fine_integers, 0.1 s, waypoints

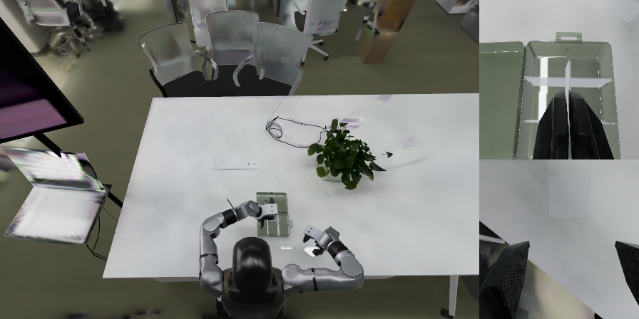R 161 -306 93, -1 0 -100, 76 -65 -1, 66. L 290 -115 113, -1 -68 -73, -100 2 -1, 1. Camera -89 29 1192, 55 1 -83, 0 -100 -2
16091,-30619,9255,-28488,-13052,190,6613,29003,-11459,11302,17590,-18048,7074,76

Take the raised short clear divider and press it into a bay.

16180,-30580,9312,-28453,-13175,170,6620,28790,-11476,10303,17450,-18270,6984,0
